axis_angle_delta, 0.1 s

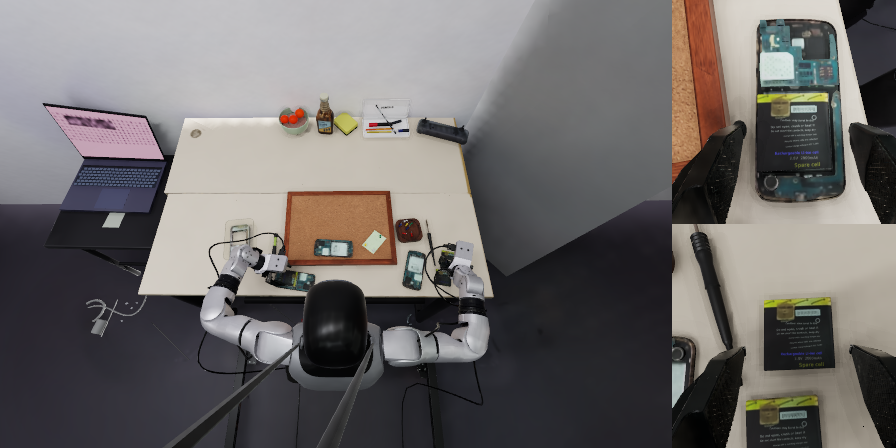R 284 -381 42, 61 -14 -78, -23 -97 -1, 62. L 231 175 40, -12 -62 -78, -99 16 3, 60. Camera -46 -2 1002, 44 1 -90, 1 -100 -1

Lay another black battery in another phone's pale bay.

right gripper: 6.3
left position: 0.1 -0.2 1.0; rotation: -0.91 0.36 0.20 0.3; gripper: 5.9
